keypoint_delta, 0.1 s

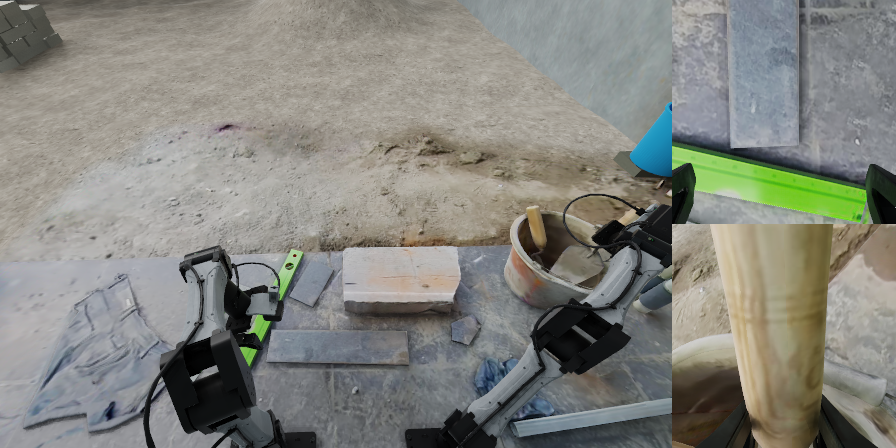R 726 628 483, 45 61 65, 68 23 -69, 33. L -197 711 282, 39 91 -13, -4 -13 -99, 98. Camera 868, -1 75 66, 100 2 0

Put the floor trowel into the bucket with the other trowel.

R503530510514518473469502519 L500500500500499496500501504
